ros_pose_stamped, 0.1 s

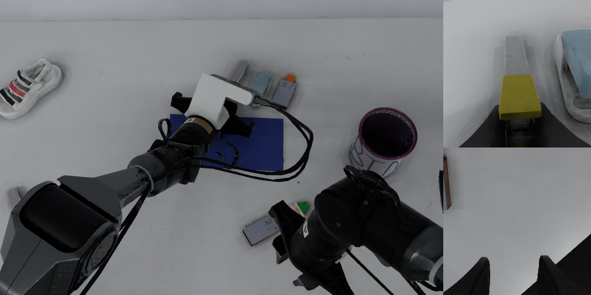R 189 -91 108, -6 18 -98, -83 -56 -5, 29. L 514 -4 14, 79 -36 -50, -42 -91 -1, 18. Camera 1 8 868, 44 0 -90, -1 -100 0
right_pose: {position: {x: 0.1893, y: -0.0906, z: 0.1075}, orientation: {x: -0.880, y: 0.466, z: 0.067, w: 0.066}}
right_gripper: {position: 0.0291}
left_pose: {position: {x: 0.5145, y: -0.0044, z: 0.0144}, orientation: {x: 0.844, y: -0.187, z: 0.491, w: 0.104}}
left_gripper: {position: 0.0177}

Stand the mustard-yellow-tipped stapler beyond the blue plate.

right_pose: {position: {x: 0.1890, y: -0.0908, z: 0.1072}, orientation: {x: -0.880, y: 0.466, z: 0.068, w: 0.066}}
right_gripper: {position: 0.0300}
left_pose: {position: {x: 0.5141, y: -0.0045, z: 0.0152}, orientation: {x: 0.842, y: -0.186, z: 0.495, w: 0.106}}
left_gripper: {position: 0.0327}
